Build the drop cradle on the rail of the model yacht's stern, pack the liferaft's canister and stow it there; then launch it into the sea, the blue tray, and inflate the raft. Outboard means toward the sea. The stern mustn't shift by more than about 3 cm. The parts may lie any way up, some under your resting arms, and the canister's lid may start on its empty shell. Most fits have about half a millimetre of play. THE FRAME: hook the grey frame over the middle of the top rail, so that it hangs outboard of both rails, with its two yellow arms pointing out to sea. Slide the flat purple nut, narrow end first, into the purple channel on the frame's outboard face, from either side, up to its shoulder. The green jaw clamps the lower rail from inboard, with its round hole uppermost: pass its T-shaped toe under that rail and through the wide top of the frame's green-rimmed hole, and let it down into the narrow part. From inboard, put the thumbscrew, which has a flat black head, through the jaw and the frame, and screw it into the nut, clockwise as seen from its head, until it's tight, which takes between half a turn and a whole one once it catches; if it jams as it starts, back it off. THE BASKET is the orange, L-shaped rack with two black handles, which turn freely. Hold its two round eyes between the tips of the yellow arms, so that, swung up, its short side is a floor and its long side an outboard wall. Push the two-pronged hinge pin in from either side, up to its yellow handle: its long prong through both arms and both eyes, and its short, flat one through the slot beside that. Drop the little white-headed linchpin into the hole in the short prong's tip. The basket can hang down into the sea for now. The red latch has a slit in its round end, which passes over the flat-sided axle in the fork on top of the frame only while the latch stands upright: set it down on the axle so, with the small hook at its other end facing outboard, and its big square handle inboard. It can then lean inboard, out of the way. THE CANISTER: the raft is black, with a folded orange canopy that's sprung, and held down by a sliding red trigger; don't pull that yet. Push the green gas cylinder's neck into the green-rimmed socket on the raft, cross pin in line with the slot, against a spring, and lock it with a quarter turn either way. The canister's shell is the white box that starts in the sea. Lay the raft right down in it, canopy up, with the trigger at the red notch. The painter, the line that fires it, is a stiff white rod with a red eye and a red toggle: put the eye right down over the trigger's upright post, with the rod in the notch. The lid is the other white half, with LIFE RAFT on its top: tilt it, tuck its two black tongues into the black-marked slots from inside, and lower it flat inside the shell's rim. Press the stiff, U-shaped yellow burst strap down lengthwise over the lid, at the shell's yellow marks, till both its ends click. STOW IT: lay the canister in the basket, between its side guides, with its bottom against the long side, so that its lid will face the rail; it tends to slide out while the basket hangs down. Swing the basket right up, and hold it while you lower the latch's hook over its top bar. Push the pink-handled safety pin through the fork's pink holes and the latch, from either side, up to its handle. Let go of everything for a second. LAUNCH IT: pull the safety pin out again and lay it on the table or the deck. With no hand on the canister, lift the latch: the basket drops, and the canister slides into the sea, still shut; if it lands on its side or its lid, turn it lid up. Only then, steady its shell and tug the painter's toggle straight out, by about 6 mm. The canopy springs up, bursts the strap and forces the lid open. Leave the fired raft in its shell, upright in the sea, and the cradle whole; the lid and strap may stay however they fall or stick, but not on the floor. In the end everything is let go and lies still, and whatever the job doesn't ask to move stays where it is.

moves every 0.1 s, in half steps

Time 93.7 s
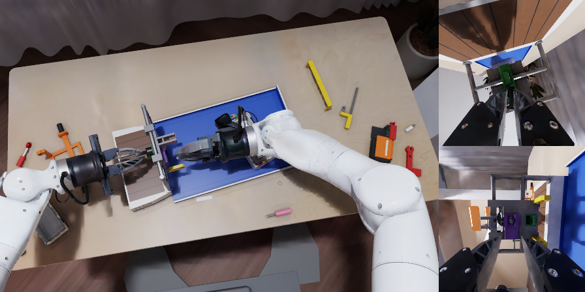C572 R475714311402501481501600500038e576664275 L453715314589528536471471592008e399661220

L504500499500500500493
L502500498
L502500498
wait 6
L502500498512502504493
